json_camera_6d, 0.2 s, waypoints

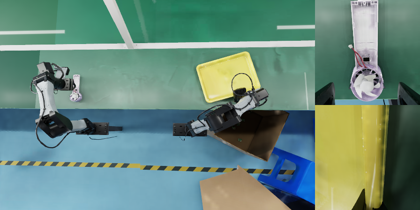R 477 -69 1220, 1 -30 95, 27 92 29, 6. L -532 -114 1197, 7 3 100, 100 1 -7, 67. Camera 1258, -6 -12 -99
{"right": {"position": [0.477, -0.069, 1.220], "rotation": [0.962, -0.258, -0.087, 0.272, 0.919, 0.286], "gripper": 0.006}, "left": {"position": [-0.532, -0.114, 1.197], "rotation": [0.016, -1.000, 0.025, 0.998, 0.014, -0.066], "gripper": 0.067}}

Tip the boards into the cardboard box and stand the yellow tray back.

{"right": {"position": [0.467, -0.067, 1.235], "rotation": [0.972, -0.235, -0.022, 0.231, 0.927, 0.296], "gripper": 0.041}, "left": {"position": [-0.532, -0.114, 1.197], "rotation": [0.016, -1.000, 0.025, 0.998, 0.014, -0.065], "gripper": 0.067}}
